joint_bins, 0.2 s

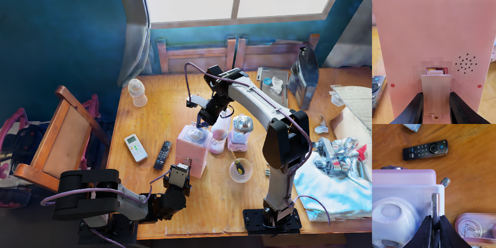R joints 26 111 102 -73 -30 -35, 320 -54 191, -12 50 -86, 87 -37 -33, 7. L joints -84 97 19 53 -58 -23, 175 7 112, 90 -39 -22, -39 -92 2, 25. Camera -120 -10 861, 55 1 -83, -3 -100 -3

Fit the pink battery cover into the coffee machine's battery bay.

128 128 128 128 128 128 0 128 128 128 128 128 128 63
